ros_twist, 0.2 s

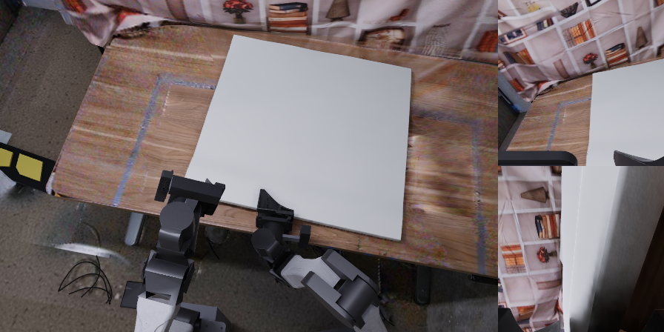R 381 97 40, 98 -2 -20, -20 -4 -98, 47. L 302 258 321, 97 8 -24, 0 -95 -30, 74. Camera -4 84 1139, 40 5 -92, 13 -99 0

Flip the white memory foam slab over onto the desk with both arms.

right_twist: {linear: {x: -0.023, y: 0.017, z: -0.007}, angular: {x: 0.00, y: 0.23, z: 0.27}}
right_gripper: {position: 0.060}
left_twist: {linear: {x: -0.019, y: 0.060, z: -0.060}, angular: {x: -0.28, y: 0.18, z: 0.26}}
left_gripper: {position: 0.074}
